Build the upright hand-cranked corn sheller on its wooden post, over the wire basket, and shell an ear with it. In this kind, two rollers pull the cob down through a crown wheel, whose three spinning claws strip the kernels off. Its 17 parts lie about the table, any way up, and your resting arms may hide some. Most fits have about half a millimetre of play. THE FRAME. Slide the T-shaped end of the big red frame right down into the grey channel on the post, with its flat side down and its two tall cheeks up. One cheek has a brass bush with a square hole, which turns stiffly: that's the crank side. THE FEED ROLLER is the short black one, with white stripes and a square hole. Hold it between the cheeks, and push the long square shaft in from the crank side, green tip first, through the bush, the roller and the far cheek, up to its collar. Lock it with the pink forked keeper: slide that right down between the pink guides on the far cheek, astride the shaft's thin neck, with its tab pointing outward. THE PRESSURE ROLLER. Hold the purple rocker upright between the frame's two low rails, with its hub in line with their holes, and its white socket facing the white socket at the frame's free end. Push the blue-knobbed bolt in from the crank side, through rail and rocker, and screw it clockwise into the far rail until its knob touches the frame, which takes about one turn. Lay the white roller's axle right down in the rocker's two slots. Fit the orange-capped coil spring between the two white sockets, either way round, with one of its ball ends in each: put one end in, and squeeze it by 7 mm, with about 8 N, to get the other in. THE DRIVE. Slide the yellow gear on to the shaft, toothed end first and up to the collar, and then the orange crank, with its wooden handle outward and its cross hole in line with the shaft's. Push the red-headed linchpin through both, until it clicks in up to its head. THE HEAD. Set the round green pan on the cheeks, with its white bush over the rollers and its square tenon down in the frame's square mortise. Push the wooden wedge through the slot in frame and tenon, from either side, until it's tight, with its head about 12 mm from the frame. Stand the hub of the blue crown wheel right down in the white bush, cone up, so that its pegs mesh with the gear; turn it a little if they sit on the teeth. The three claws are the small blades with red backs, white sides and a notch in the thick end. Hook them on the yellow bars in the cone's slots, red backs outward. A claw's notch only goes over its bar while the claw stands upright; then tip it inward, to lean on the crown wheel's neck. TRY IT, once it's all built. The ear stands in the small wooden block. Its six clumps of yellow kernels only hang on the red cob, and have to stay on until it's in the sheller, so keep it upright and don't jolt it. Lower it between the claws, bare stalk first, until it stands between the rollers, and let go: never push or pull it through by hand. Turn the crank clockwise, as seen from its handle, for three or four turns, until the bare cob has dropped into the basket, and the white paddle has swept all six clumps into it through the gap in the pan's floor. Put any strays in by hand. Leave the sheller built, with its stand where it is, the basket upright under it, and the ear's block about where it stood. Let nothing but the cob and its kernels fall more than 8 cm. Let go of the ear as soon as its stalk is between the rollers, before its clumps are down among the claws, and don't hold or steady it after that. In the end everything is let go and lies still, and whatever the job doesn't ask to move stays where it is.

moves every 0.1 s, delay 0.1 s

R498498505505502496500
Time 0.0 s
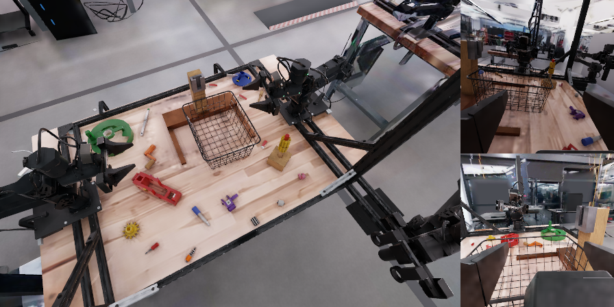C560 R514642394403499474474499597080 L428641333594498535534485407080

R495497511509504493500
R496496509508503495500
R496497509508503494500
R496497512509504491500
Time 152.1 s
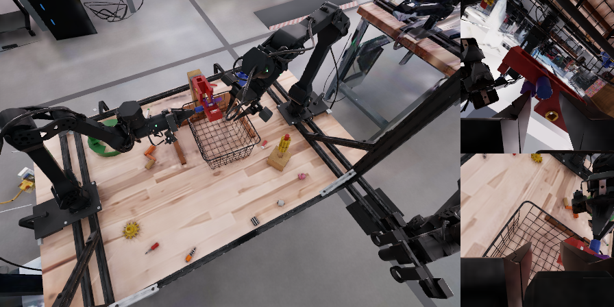C560 R501633359443578472423462552028 L468643379590500543466562570029

R506540420508465494500
R513545422508464494500
R519549425507465494500
R524552431506467495500
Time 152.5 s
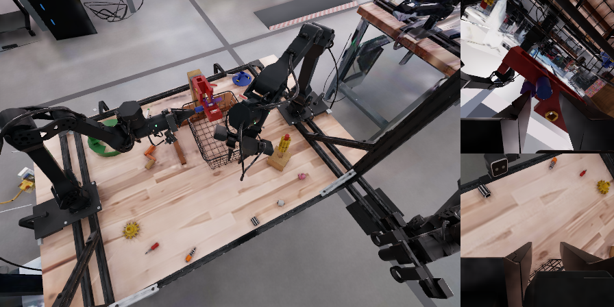C560 R504651328468586460405468505028 L468643379590500543466563570029

R529552437505469496500
R530549447504471496500
R529545457502475496500
R526538467501480497500
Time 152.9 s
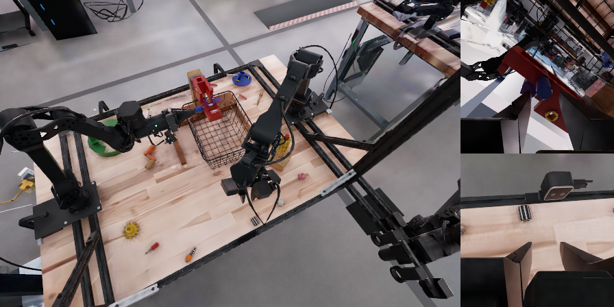C560 R516672305493590457410476464028 L468643379590500543466563570029

R521529476501486498500
R513518486501491499500
R505507495500496500500
hold
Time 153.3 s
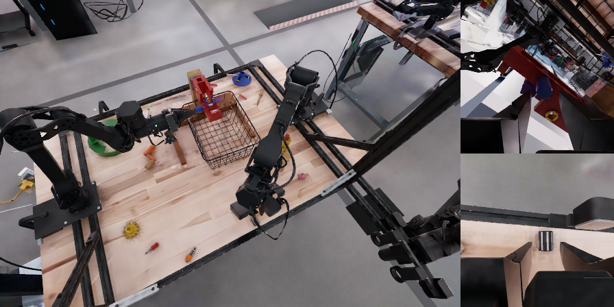C560 R524682297503590457417479449028 L468643379590500543466562570029

hold
hold
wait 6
R500507496
R501520489499500501500
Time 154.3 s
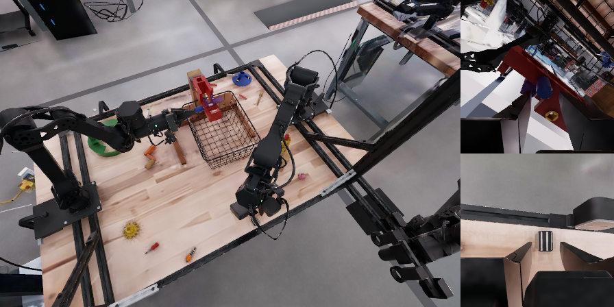C560 R523682297503590457417478448028 L468643379590500543466562570029

R502525487
R501515494
R500504499
hold
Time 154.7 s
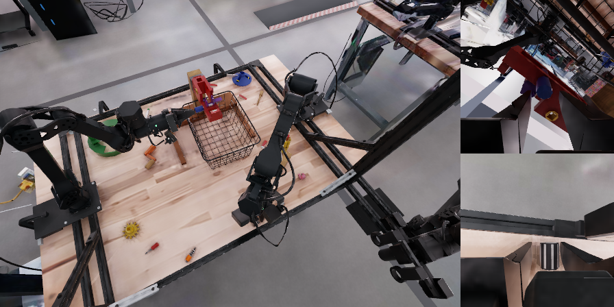C560 R524689294502590456418477448028 L468643379590500543466562570029

hold
hold
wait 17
R500500500500500500472
R500499500500500500472
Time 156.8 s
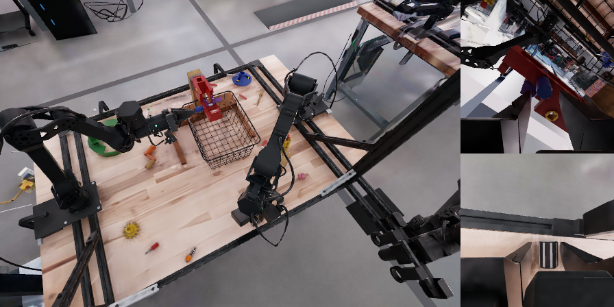C560 R524689294502590456418477448024 L468643379590500543466562570029

R500500500500500500481
R500501500500500500481
R500500500500500500481
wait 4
R502499501
R503499502501499499490
R505500503502499498490
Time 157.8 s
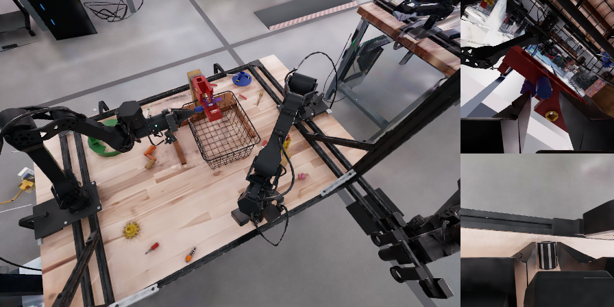C560 R524689294502590457418477448020 L468643379590500543466562570029

R504499502501499498490
R505500503501499497490
R502499502
R503499502503499497490
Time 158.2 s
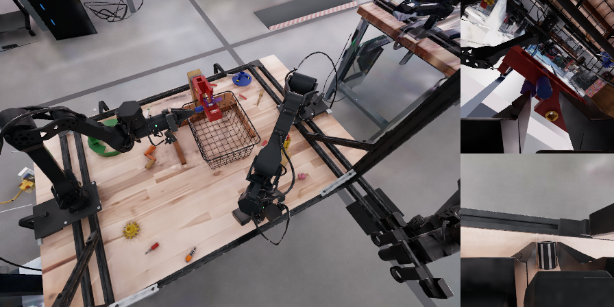C560 R526689295506591458417481447020 L468643379590500543466562570029

R504500503504498495490
R505500503504498493490
R504501503503498495490
R503500501504498495490
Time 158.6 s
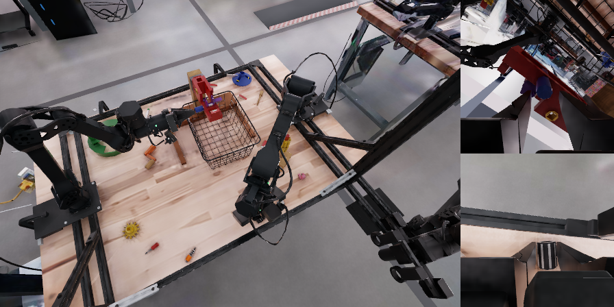C560 R527689296513592463417489445020 L468643379590500543466562570029

R503501503506497492490
R503501503505498492490
R502501502503499496490
hold
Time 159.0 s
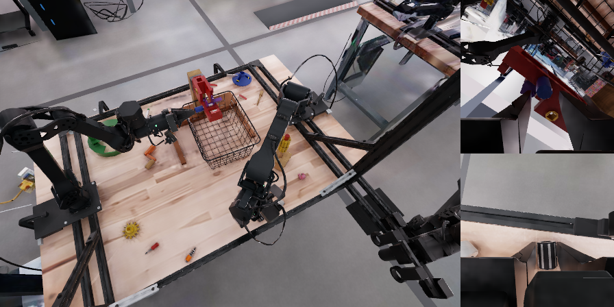C560 R529689298522593469418500442020 L468643379590500543466562570029

hold
hold
hold
R500500500500500500514
R500501501500499500508
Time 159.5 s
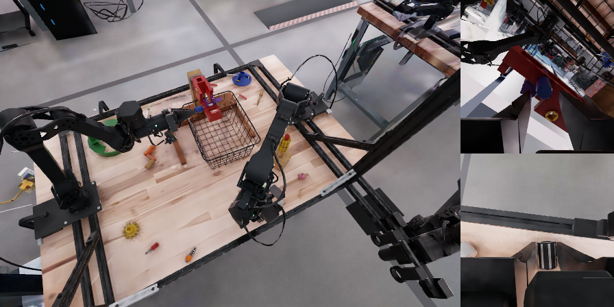C560 R528689297522592469418500442020 L468643379590500543466562570029

R500500501500500500506
hold
hold
hold
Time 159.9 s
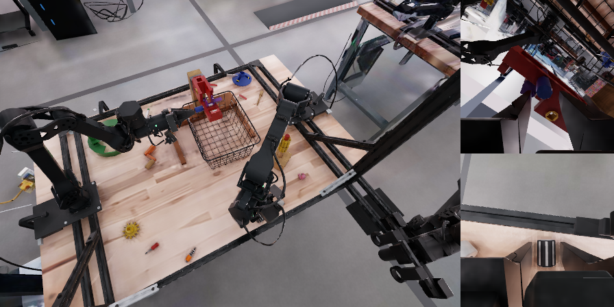C560 R529689298522593469418501442028 L468643379590500543466562570029

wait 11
R500501500
R501502500
R500504500
R501502500
hold
hold
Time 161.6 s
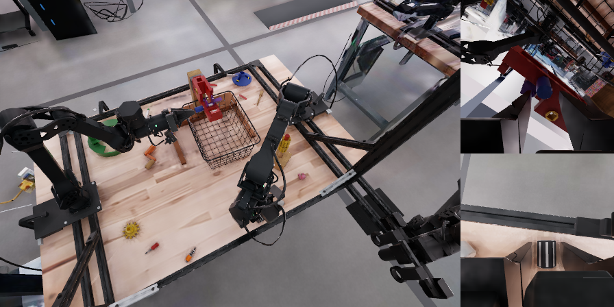C560 R529690298522592469418500442028 L468643379590500543466562570029

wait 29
R500500500500501501472
R500500500500501501473
R500500500500500500482
R500500500500500500482
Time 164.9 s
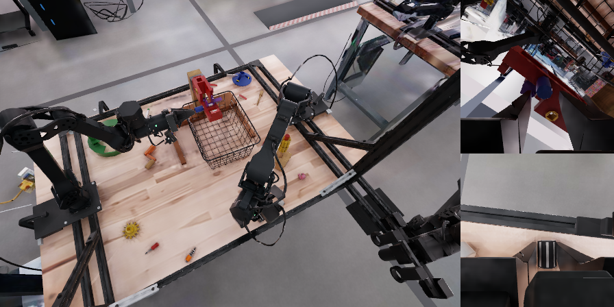C560 R529690298521593469418500443019 L468643379590500543466562570029

R499500500500500500482
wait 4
R502492502
R504478507
R504474509
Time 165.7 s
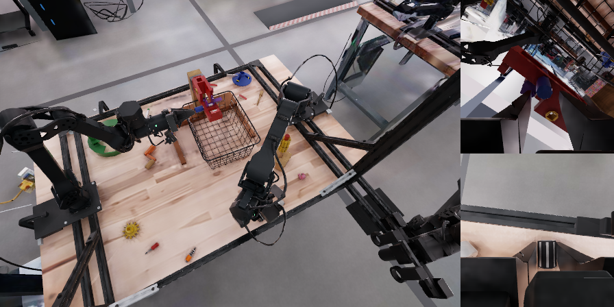C560 R529688298522593469418500443019 L468643379590500543466562570029

R502485505
R500497502
hold
hold
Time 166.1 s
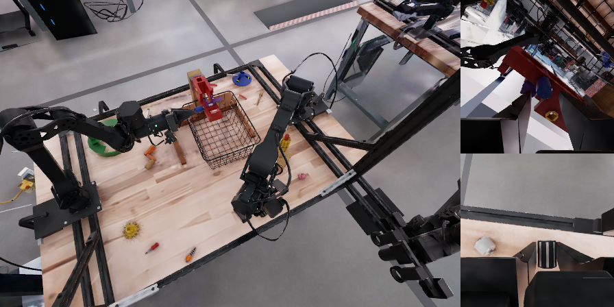C560 R530682300521593469418500443019 L468643379590500543466562570029

hold
hold
R493489502499503501490
R475463509497510503490
R454427522493520506490
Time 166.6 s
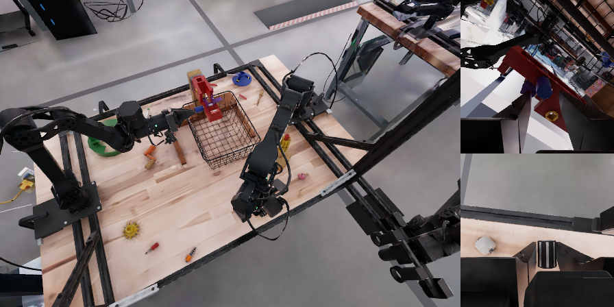C560 R528680300520593468417499445019 L468643379590500543466562570029

R439396541490529508490
R439380562488534510490
R450377580487536511490
R467383590486536511490
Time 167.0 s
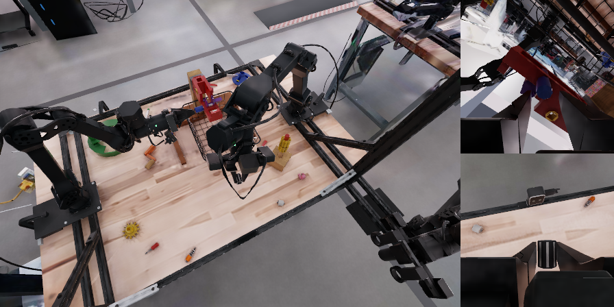C560 R505638318493588453403483483019 L468643379590500543466562570029

R486400588487532509490
R499427573490525507490
R504457546494515505490
R503484518497506502490
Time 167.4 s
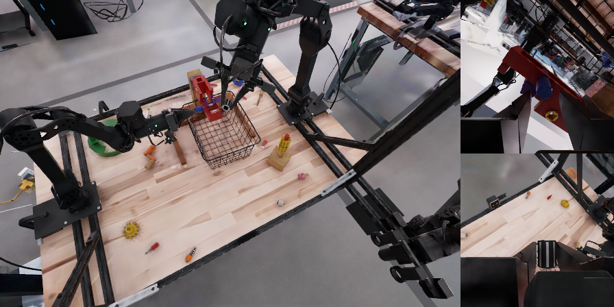C560 R498603346464578448407472523019 L468643379590500543466562570029

R500497503
hold
hold
hold
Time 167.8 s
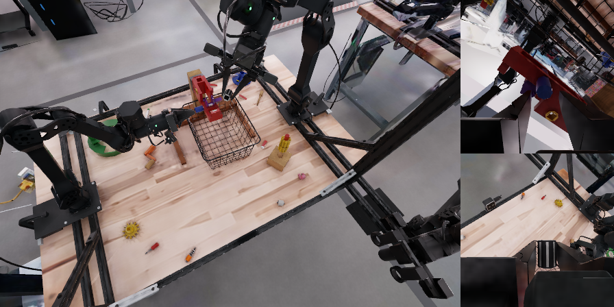C560 R498599351459576448409471529019 L468643379590500543466562570029

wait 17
R492507508501506498490
R472525528503520492490
R453546557504536485490
R446560582504548482490
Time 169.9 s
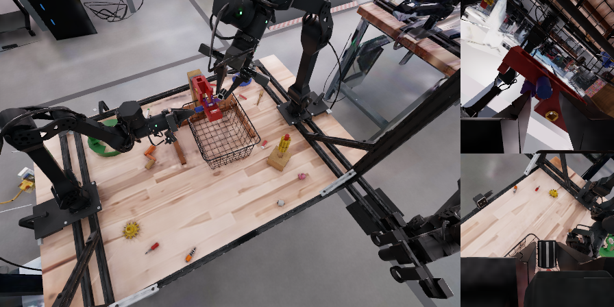C560 R495602355458578454411474537019 L468643379590500543466562570029

R456563592503550482490
R471555585503544485490
R486536559502529490490
R496515525501512496490
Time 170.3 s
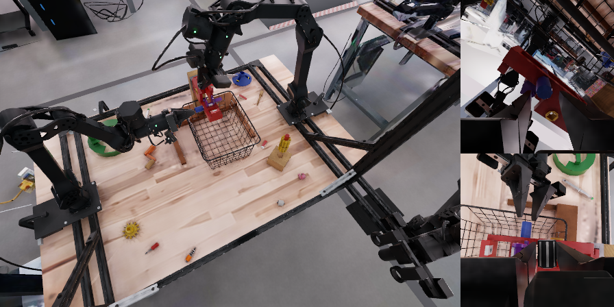C560 R476626389458590489449487585019 L468643379590500543466562570029

R500502504
hold
hold
hold
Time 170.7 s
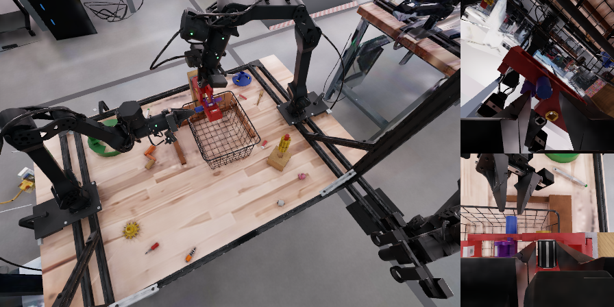C560 R475630395461592494457488589019 L468643379590500543466563570029

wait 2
L495501500492499499490
L490502502484496497490
L488504502480495496494
L488505502481494496500
L487505501481494496500
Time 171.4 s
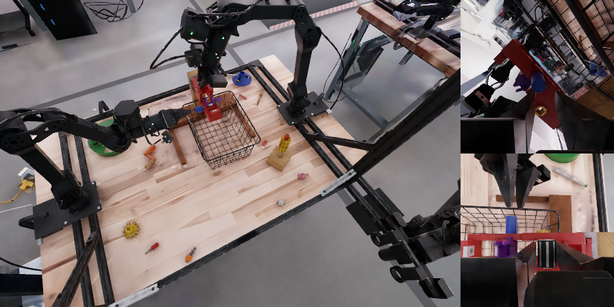C560 R476629395461592494457488589019 L465644380588506547466577555020

L487505500481494496500
L486506500481493496500
L486505500481493495500
L485506500481493495500
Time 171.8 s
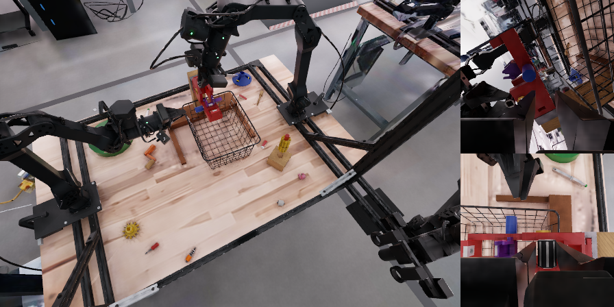C560 R476629395461592494457488589019 L459646380584514552467590529020

L484506500482492495500
L484507499482491495500
L483507499482491494500
L483507497482491494500
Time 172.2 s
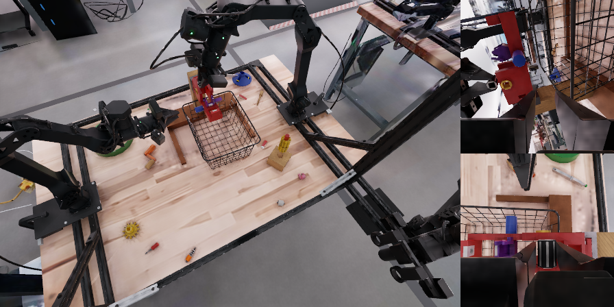C560 R476629395461592494457488589019 L454648380580521557471595506020

L483508498482490494500
L483508497483490494500
L482509497483490494500
L482509497484489494500
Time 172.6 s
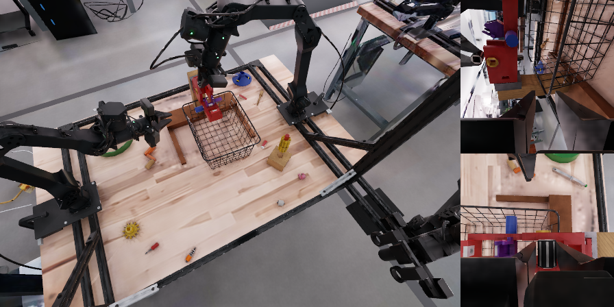C560 R476629395461592494457488589019 L446651379573530562481595476020

L482509496484489493500
L481509496484489493500
L481511495484488493500
L482511496485488494500
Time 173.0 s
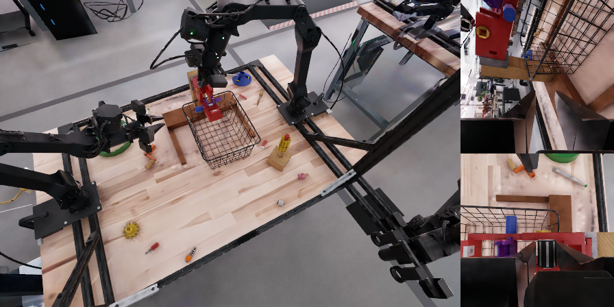C560 R476629395461592494457488589019 L439655377566538565496588453020

L482511498485487493500
L484510499486487492500
L485511500486486493500
L486510501487486493500
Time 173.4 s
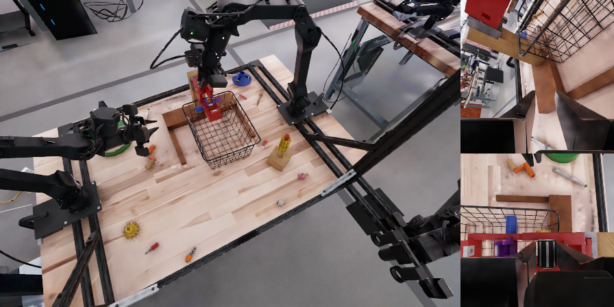C560 R476629395461592494457488589019 L432659376558545568514577437020

L487510501487486493500
L488509502488486492500
L488511502488485492500
L488510503488485492500
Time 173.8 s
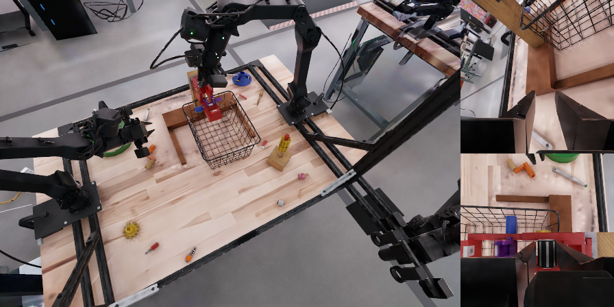C560 R476629395461592494457488589019 L427663376550552570531564430020

L489510504488485492500
L489510504489484492500
L490509504490484492500
L490509504491483492500
